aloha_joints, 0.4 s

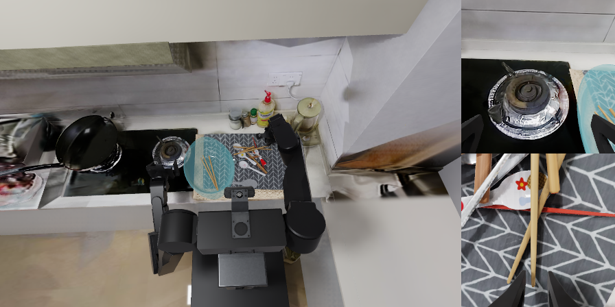R joints -72 6 111 -12 5 65 -37, 583 -192 45, -5 25 -97, 96 27 2, 19. L joints -7 -18 18 118 26 -5 -46, 401 347 199, 93 1 -37, 2 -100 3, 99. Camera -171 23 1298, 48 0 -88, -3 -100 -2
[-0.122, -0.318, 0.307, 2.051, 0.448, -0.082, -0.806, 0.99, -1.260, 0.113, 1.945, -0.213, 0.085, 1.127, -0.645, 0.19]

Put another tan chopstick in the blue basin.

[-0.122, -0.318, 0.307, 2.051, 0.448, -0.082, -0.806, 0.99, -1.259, 0.263, 1.809, -0.468, -0.022, 1.036, -0.395, 0.20]
